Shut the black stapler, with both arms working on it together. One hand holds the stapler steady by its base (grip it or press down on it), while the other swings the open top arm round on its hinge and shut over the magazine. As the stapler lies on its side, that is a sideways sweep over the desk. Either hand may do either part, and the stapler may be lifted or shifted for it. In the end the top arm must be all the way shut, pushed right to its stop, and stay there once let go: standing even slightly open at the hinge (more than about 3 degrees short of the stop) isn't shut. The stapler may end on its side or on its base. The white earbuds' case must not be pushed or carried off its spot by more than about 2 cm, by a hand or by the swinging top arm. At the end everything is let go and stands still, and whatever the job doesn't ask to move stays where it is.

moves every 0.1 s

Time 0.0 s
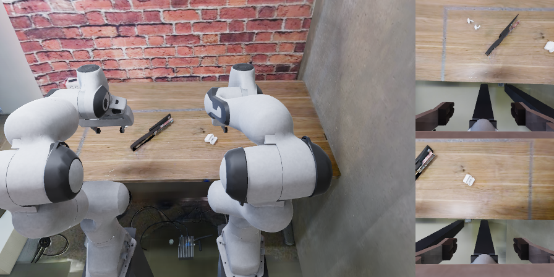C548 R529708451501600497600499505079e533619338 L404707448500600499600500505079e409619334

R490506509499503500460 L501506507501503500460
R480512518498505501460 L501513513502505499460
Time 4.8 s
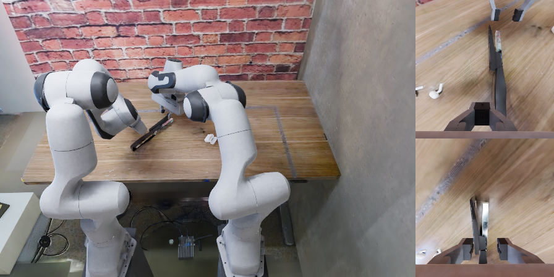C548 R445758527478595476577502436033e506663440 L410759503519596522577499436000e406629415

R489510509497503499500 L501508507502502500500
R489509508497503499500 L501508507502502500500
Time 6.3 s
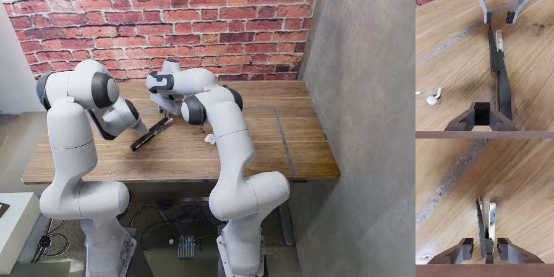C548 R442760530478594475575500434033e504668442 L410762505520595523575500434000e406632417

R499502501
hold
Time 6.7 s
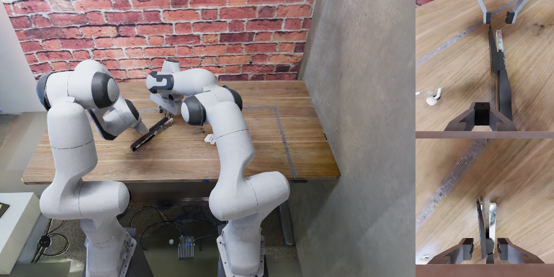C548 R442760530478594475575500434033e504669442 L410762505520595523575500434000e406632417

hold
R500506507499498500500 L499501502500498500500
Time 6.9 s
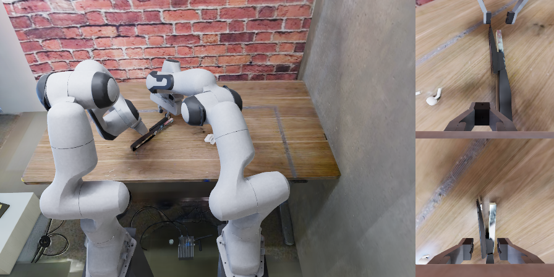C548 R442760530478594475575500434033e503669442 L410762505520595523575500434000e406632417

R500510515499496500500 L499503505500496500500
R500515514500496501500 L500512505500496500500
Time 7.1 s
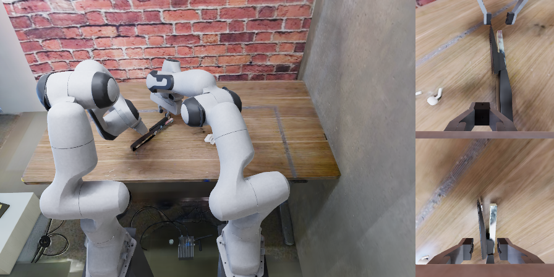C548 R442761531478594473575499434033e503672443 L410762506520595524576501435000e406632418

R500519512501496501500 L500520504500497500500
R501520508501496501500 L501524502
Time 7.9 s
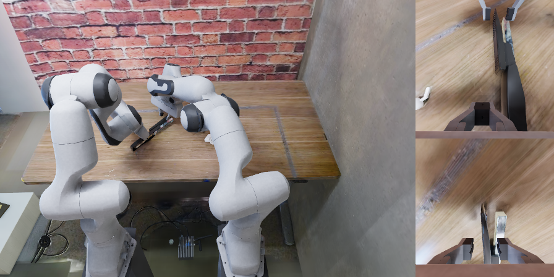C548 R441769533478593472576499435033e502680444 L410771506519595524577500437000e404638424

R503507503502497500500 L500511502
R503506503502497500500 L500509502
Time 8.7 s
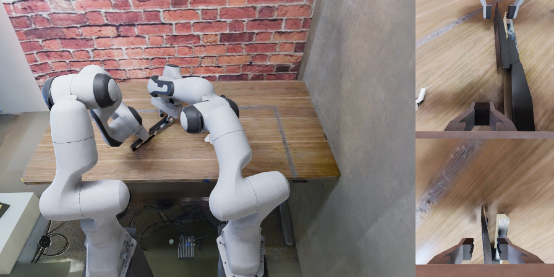C548 R441770533478594472576499435033e502682445 L410774506519595524577500437000e403639425

R503501502502497500500
R503501502502497500500
R503501502502497500500
R503501502502497500500
R503501502502497500500
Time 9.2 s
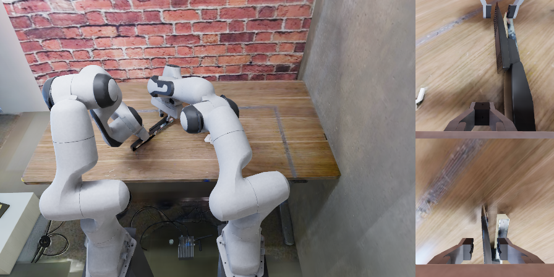C548 R441770533478594472576499435033e502682445 L410774506519595524577500437000e403640425

R503501502502497500500
R502501502
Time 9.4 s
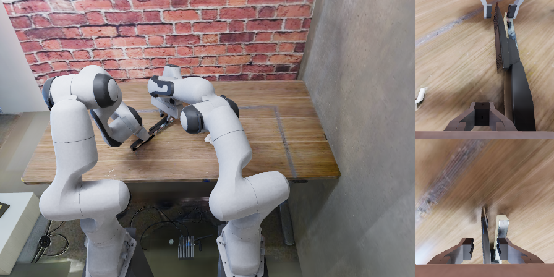C548 R442770533478594473577499436033e502682445 L410774506519595524577500437000e403640425

R501500502
R501500501
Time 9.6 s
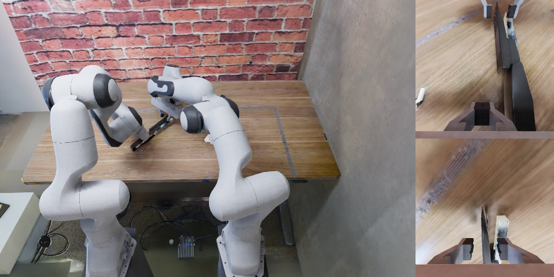C548 R442770533479594473577499437033e502682445 L410774506519595524577500437000e403640425

hold
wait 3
R501500501501500500467
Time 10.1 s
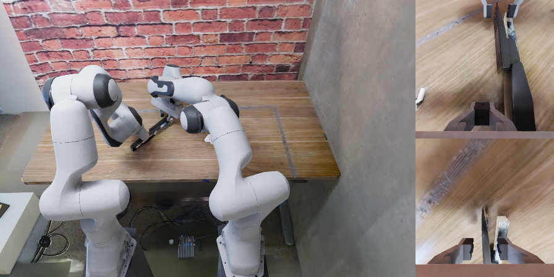C548 R442770533479594473578499437026e502682445 L410774506519595524577500437000e403640425

R501500501500500500467
R500500500500500500482
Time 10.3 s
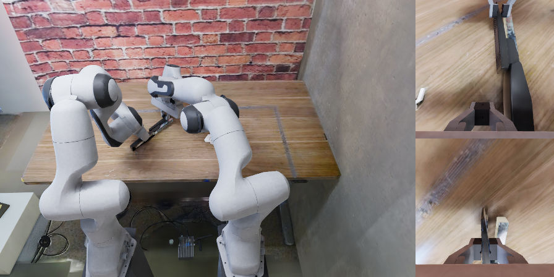C548 R442770534479594473578500437010e502682445 L410774506519595524577500437000e403640425

R500500499500500500491
R500500499500500500491
R500500499500500500491
L504500497500500499540
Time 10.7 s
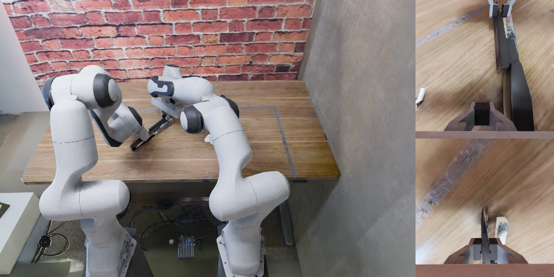C548 R442770534479594473578500437010e502682445 L410774506519595524577500437004e403640425

L507500495501500498540
L511500491502500498540
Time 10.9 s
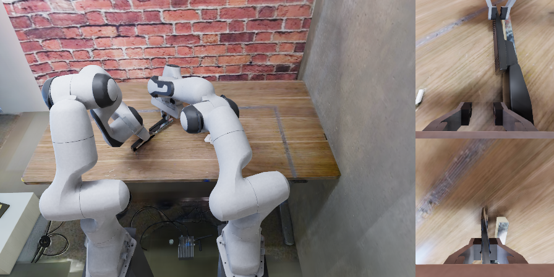C548 R442770534479594473578500437010e502682445 L411774507520595525578500437037e402640425

L514500487502500498540
L518501484502500498533
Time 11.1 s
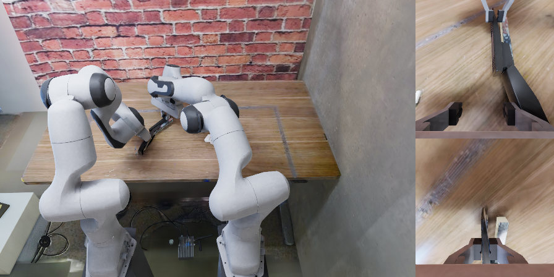C548 R442770534479594473578500437010e502682445 L413773506521594527578500437065e401640425

L521501483502500498521
L522501486
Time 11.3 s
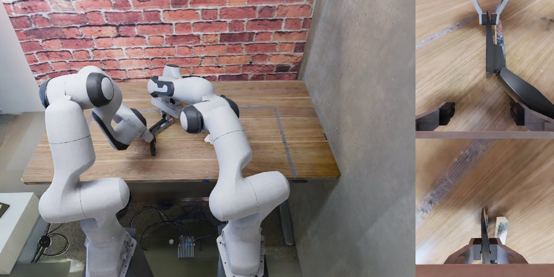C548 R442770534479594473578500437010e502682445 L416773504523593528578500437077e400640425

L521501489501501499500
L521501497502501499500
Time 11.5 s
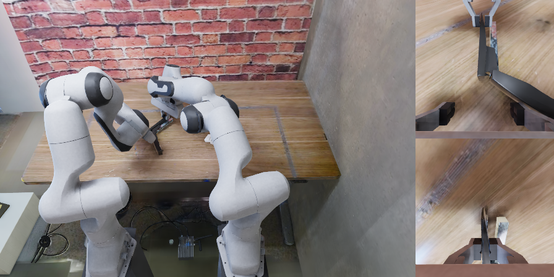C548 R442770534479594474578500437010e502682445 L420773503523593529578500437077e399640425

L522501503502501498500
L522502510502500498500
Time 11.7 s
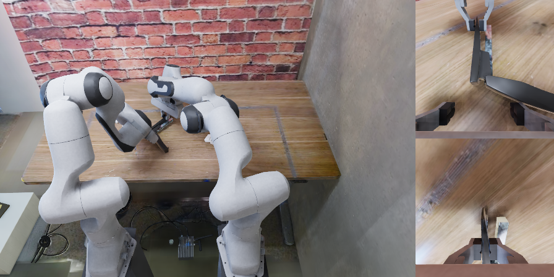C548 R442770534479594474578500437010e502682445 L423773503524592530577500437077e399640426

L521502517502500498500
L521502524
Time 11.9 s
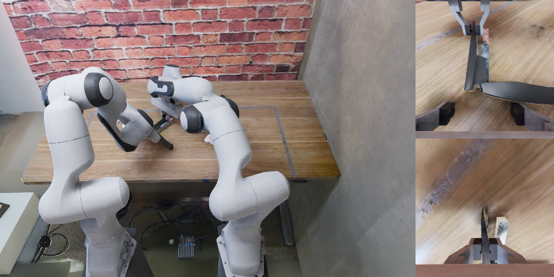C548 R442770534479594474578500437010e502682445 L425773505525592531577500436077e400641427

L523502528
L523503530
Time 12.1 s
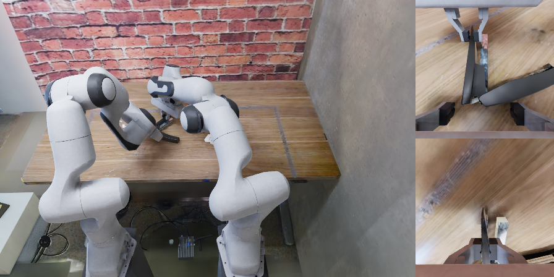C548 R442770534479594474578500437010e502682445 L428773509525591532577501436077e402643428

L523503530
L520503527
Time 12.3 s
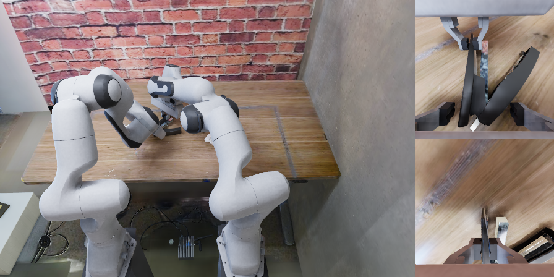C548 R442770534479594474578500437010e502682445 L432773512525591533577502436077e405644429

L518503523
L511503516498499499483
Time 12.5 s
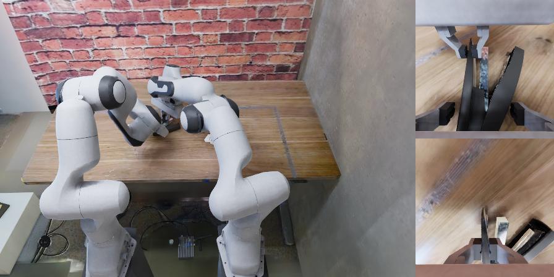C548 R442770534479594474578500437010e502682445 L434773515526591533577502436072e408645430

L506503510498499499483
L502503506498499500492
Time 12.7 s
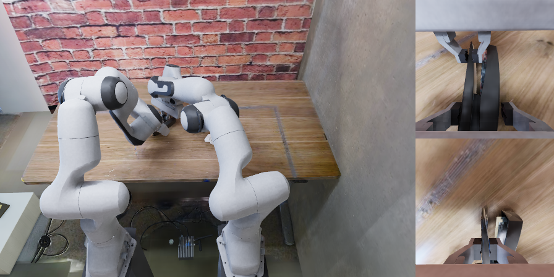C548 R442770533479594474578500437010e502681445 L435773517526591533577502437055e409646431

L501503503497499500508
L502502501
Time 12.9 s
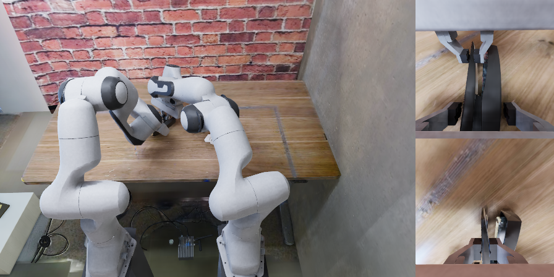C548 R442770533479594474578500437010e502681445 L435773517526591533577501437058e409646431

L502502501
L502501501
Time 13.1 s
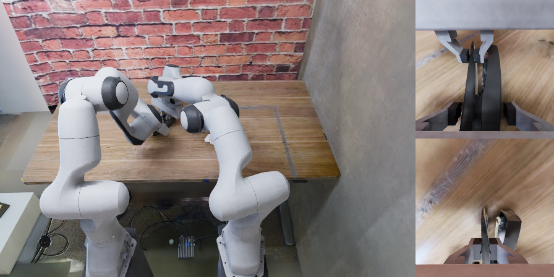C548 R442770533479594474578500437010e502681445 L435773517526591533577501437058e409646431

R501500500499500500517 L502501501
R500500500499500500517 L502501500
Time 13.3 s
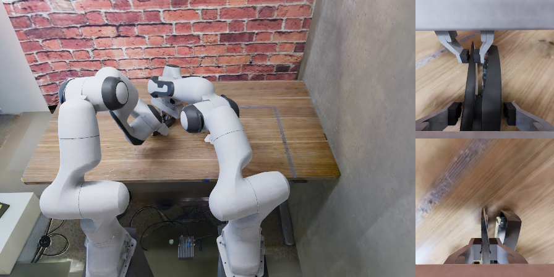C548 R442770533479594474578500437018e502681445 L435773517526591533577501437058e409646431

R500500500499500500516 L502501500
L502501500
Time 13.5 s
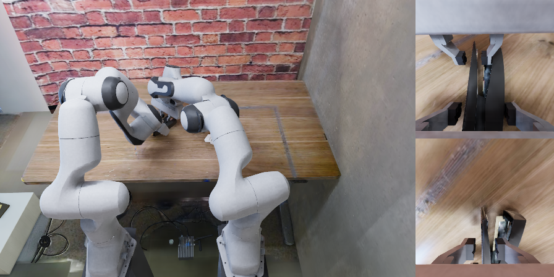C548 R442771533479594473578499437026e502681445 L435774517526591533577501437058e409646431

R500497503 L502501500
R500497503
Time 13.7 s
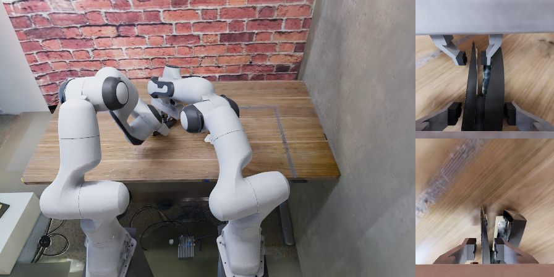C548 R442771533479594473578499437025e502681445 L435774517526591532577501436058e410646431

R500497503
R500497503
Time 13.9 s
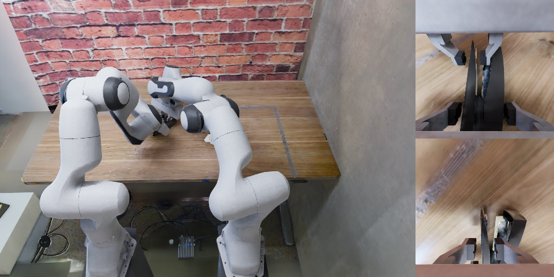C548 R442771533479594473578499437025e502681445 L435774517525591532577500437058e410646431

R500486503
R500475503
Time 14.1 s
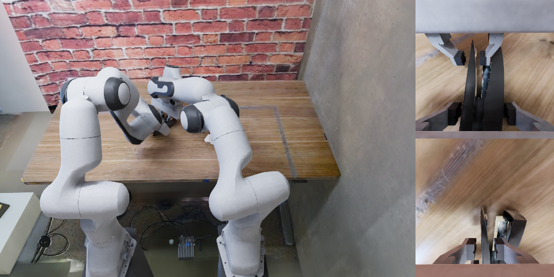C548 R442771533479594473578499437025e502681445 L435774517525592531578500437058e411646431

R500475503
R500475503
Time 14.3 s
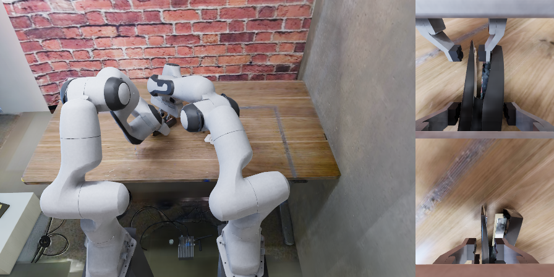C548 R442767533479594473578499438025e502680444 L435774517525592531578500437058e411646431

R500478502
R501485501
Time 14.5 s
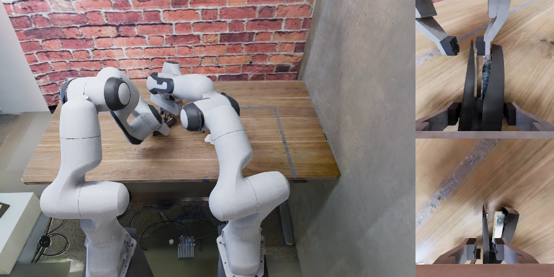C548 R442765533479594473578500438025e502679444 L435774517525592531578500437058e411646431

R501491501
R501499501500501500475
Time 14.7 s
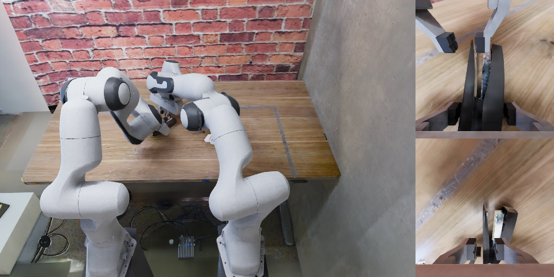C548 R442764533479594473578500438018e502678444 L435774517525592531578500437058e411646431

R502506501500501500475
R501509501500501500489
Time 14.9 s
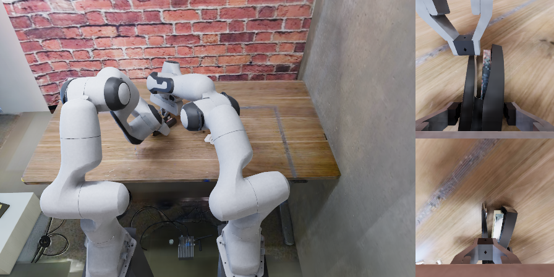C548 R442765533479594472578499438000e502678444 L435774517525592531578500437058e411646431

R501511503
R500509505
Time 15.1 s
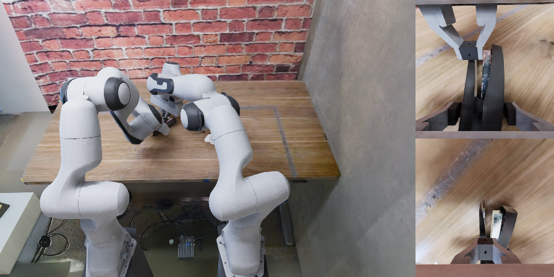C548 R442766532480594471578498438000e502678444 L435774518525592531578500437058e411646431

R500508506
R499508507
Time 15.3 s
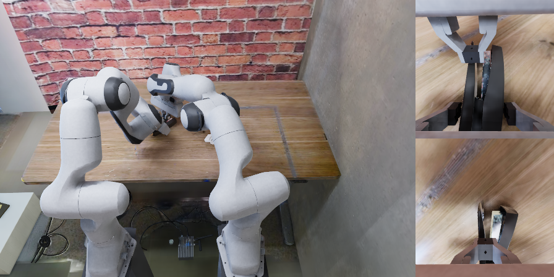C548 R442767531480594471578498438000e502679444 L435774518525592531578500437058e411646431

R499509508 L499500500
R499510509502501501500 L498500502
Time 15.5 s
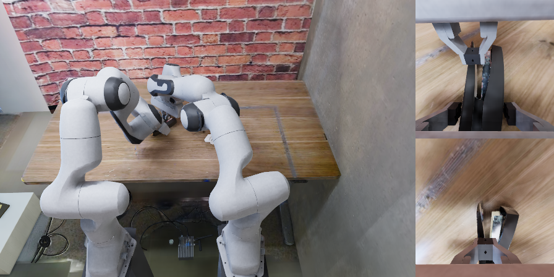C548 R442768531480594471578497438000e502679444 L435774518525592531578500437058e411646431

R499510509503501501500 L498500504500500500460
R499510509503501501500 L497500505500500500460
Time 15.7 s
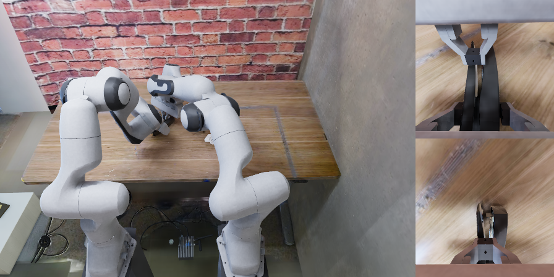C548 R442768531480594471578497438000e502679444 L435774518526592531578500437043e411646431

R499510509503501501500 L498500505501500500460
R499510509 L498500505501500500460
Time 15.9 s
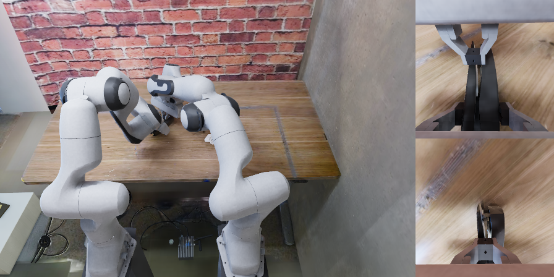C548 R442768531480594471578498438000e502679444 L435774518526592531578500437042e410646431

R499510508 L498501505501500500460
R499510508 L498501505501500500460
R499510508 L498501505
R499510508 L498501505
R499510508 L498501505
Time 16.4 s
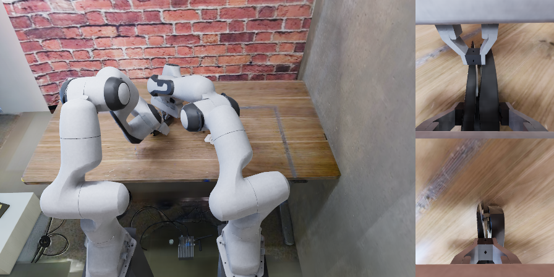C548 R442768531480594471578498438000e502679444 L435774518526592531578500437042e410646431

R499510508 L498501505
R499510508 L499500505
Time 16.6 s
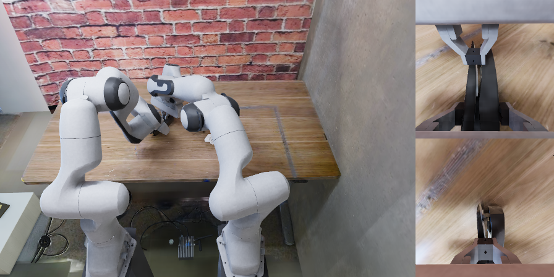C548 R442768532480594472578498438000e502679444 L435774518526592531578500437042e410646431

R500510507 L499500504
R500510507 L499500503
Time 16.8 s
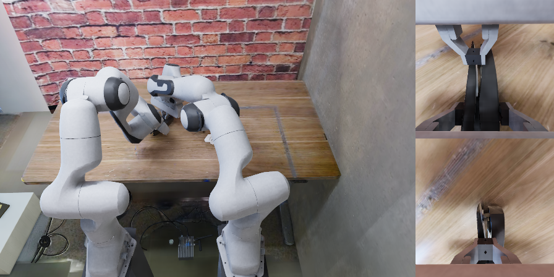C548 R442768532479594472578499438000e502679444 L435774518526592531578500437042e410646431

R500510506 L500500503
R500510506 L500500503
R500503506 L500500503500500500536
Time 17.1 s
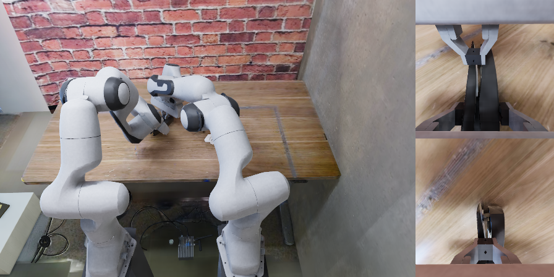C548 R442768532479594472578499438000e502679444 L435774518526591531578500437042e410646431

R500496506 L500500503500500500536
R500489506 L500498503500500500535
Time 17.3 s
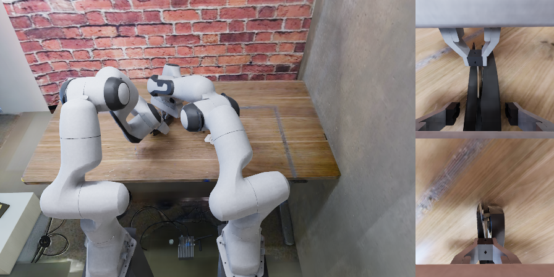C548 R442768532479594472578499438000e502679444 L434773519526591532578500437071e410646431

R500482506 L500498500500500500515
R501472507501501501540 L500484496
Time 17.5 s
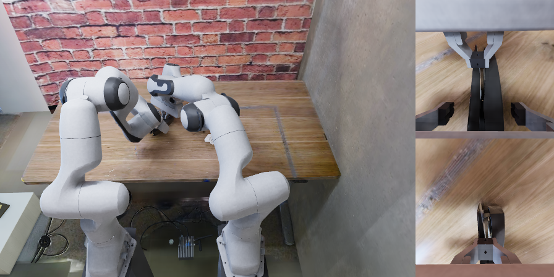C548 R442768532479594473578499437004e502679444 L434773520526591532578501437079e410646431

R501462507501501501540 L498469493
R503451507500501501540 L494450486
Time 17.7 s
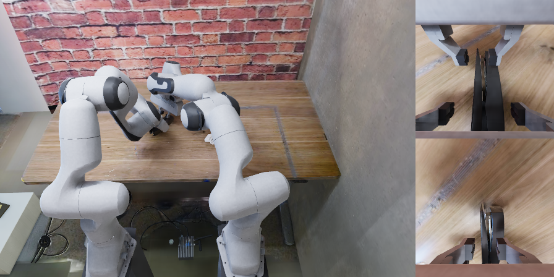C548 R442764533479594474578500437037e502677444 L434769521526591533577501437078e410644429

R504443505499501500540 L490437478
R505444505499501500534 L486434467
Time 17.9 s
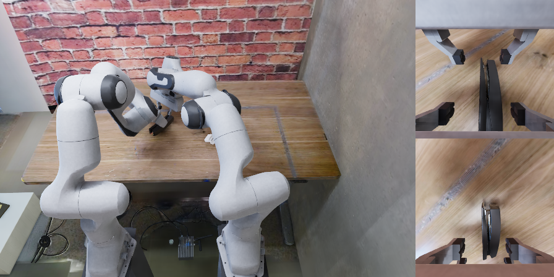C548 R443757534479594474578500437065e503674444 L432761521527590533577501437078e410639425

R504448505499501500521 L483437459
R503463504 L487457462
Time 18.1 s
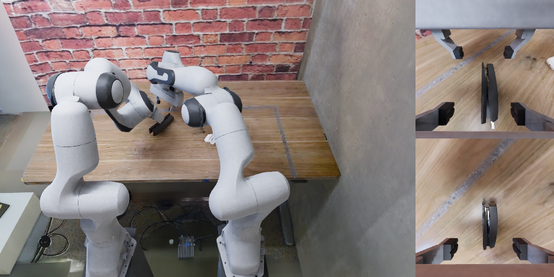C548 R443750535479594474578500437077e504672443 L430751518527590533577501436078e410632418

R502478502 L493477469
R501488501 L498492476
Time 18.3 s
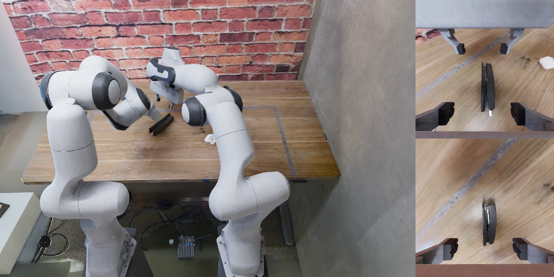C548 R444748535479594474578500437077e504671443 L428747515526591533577501437078e410629413

R500493501 L501502483
R500494501 L502504487
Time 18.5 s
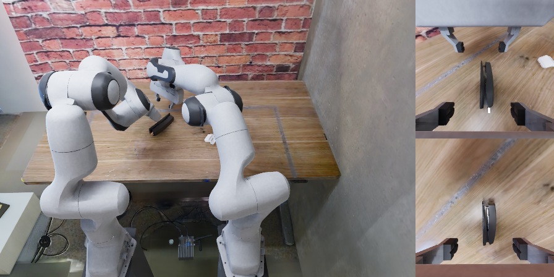C548 R444748535479594474578500437077e504671443 L428747514526591533577501437078e410628413

R500493501 L502503489
R500493501 L502502491
